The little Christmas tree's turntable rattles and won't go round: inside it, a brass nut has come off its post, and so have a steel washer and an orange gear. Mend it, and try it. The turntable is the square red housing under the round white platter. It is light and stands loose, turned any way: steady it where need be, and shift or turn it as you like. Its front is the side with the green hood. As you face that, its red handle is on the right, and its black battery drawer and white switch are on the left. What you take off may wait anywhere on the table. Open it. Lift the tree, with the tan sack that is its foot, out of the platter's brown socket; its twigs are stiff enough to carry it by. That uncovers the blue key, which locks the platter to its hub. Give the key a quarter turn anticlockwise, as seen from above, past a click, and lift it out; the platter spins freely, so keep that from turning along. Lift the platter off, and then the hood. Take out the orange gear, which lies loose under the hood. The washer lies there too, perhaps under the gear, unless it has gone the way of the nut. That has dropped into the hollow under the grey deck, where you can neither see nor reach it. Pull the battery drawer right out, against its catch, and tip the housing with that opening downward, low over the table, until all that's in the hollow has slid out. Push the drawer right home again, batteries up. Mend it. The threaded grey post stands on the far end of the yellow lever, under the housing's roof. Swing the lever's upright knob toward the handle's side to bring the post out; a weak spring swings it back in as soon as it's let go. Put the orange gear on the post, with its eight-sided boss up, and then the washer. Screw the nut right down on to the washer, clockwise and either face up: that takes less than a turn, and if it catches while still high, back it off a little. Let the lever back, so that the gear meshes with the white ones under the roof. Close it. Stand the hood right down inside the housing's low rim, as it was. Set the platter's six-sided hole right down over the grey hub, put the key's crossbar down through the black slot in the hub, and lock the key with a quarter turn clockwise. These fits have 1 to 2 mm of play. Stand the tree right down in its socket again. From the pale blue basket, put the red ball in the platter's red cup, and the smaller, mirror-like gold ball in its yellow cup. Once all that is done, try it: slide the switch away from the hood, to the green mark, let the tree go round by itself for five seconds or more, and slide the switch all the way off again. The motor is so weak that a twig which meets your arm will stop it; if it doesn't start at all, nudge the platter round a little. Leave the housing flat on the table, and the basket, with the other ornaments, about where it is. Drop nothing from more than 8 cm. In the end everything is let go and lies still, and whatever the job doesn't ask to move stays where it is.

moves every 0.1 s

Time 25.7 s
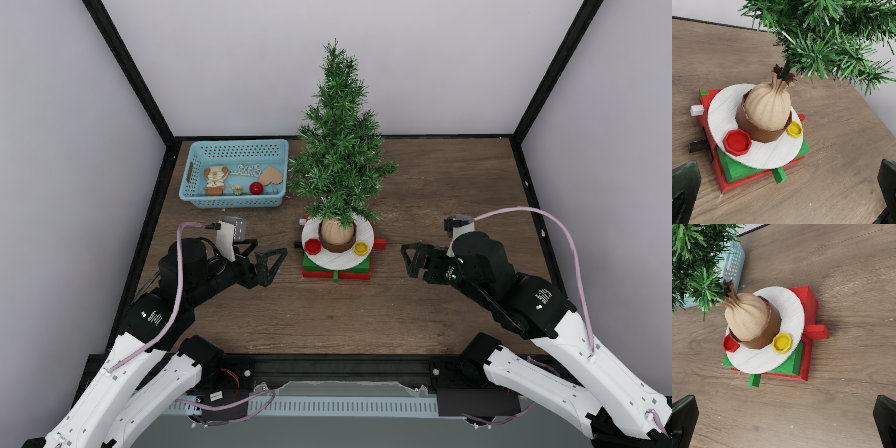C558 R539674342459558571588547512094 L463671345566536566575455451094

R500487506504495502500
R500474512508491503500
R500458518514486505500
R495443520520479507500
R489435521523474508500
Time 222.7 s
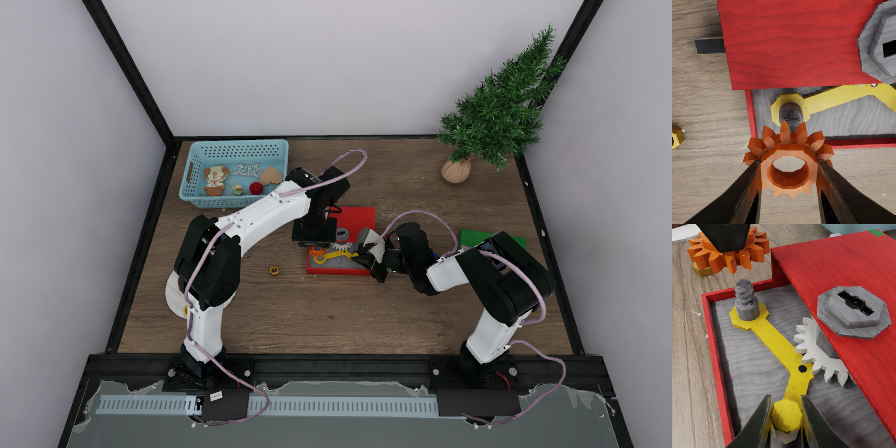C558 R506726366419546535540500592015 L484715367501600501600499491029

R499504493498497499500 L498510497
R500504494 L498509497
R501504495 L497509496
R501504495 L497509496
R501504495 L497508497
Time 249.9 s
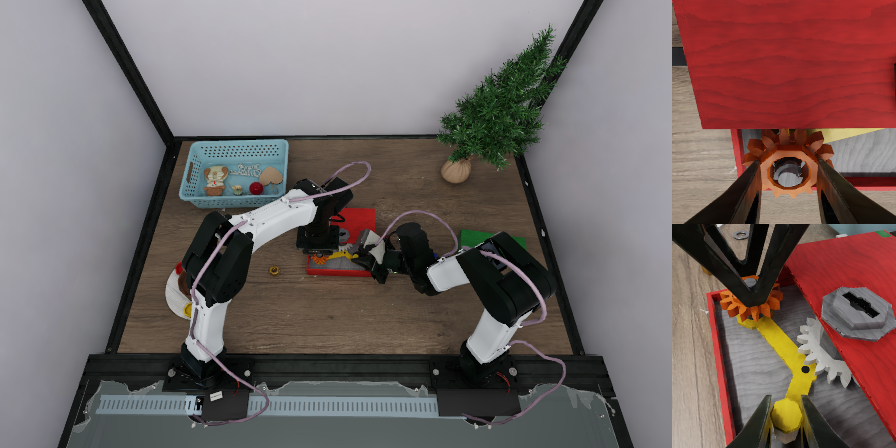C558 R506726365418546534538500593015 L484725367499600500600501494029

L501497501
R501502501 L501497501
L501498502
L501499501
hold
L501501501
hold
L501502501
L500503500
L500504500
L500505500
L500507500
R501502501 L500508500
L500510500
L499512499
L498513499
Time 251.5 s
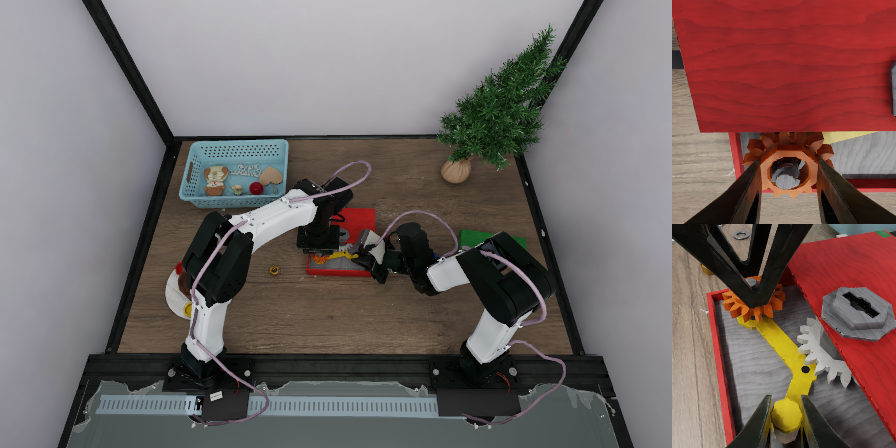C558 R506726365418546534538500593015 L485725367500600501600500494029

L498513499
L499513499
L500512500
L500511500
L500510500
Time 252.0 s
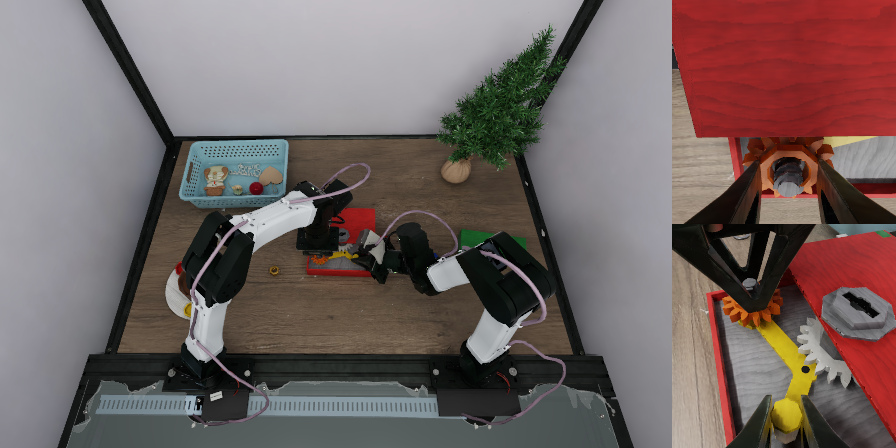C558 R506726365418546534538500593015 L484726367500600501600500494029

L500507500
R501502501 L500505500
L500504500
R501502501 L500504500
L500503500
L500503500
L500503500
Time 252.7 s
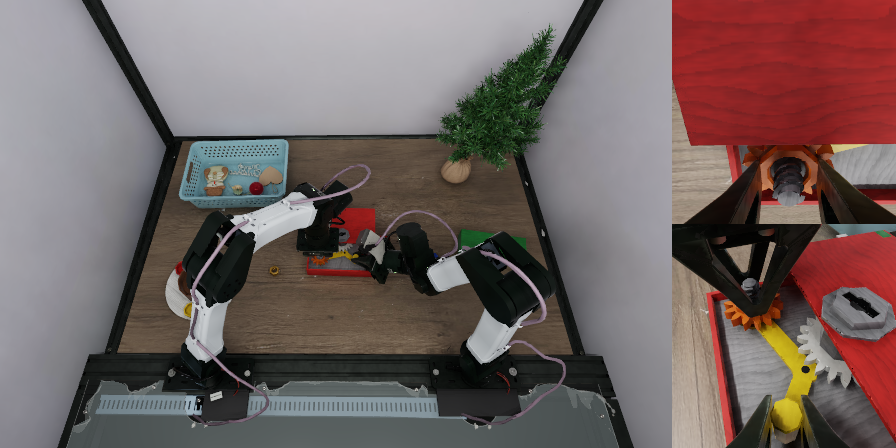C558 R506726365418546534538500593015 L484727367500600501600500494029

L500502500
hold
hold
hold
L500499500500500501514
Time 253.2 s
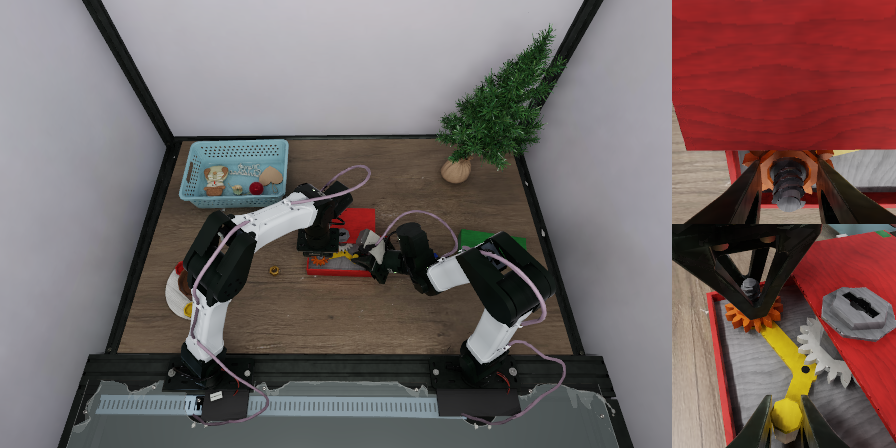C558 R506726365418546534538500593015 L484728367500600501600500494030

L500500500500500501513
L500499500500500500510
hold
hold
hold
hold
hold
hold
R501502501
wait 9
L500487500
L500475500
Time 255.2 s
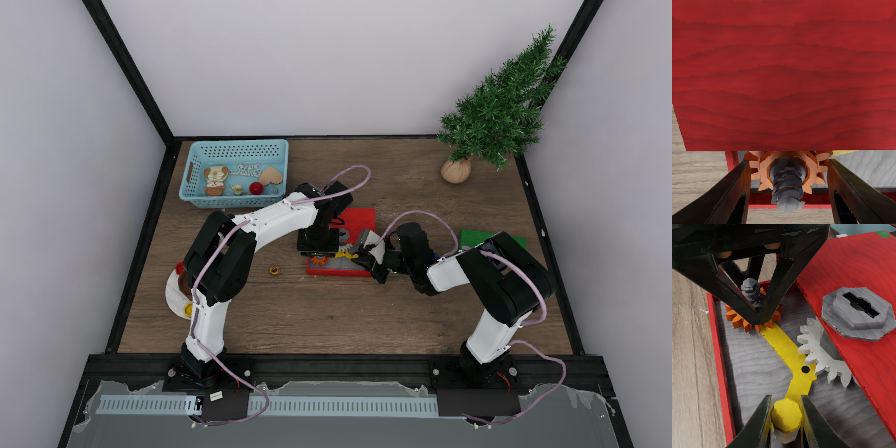C558 R506726365418546534538500593015 L485727367500600500600500494041

L500463500
L500456500
L497462497
R501502501 L494469495
L491477494
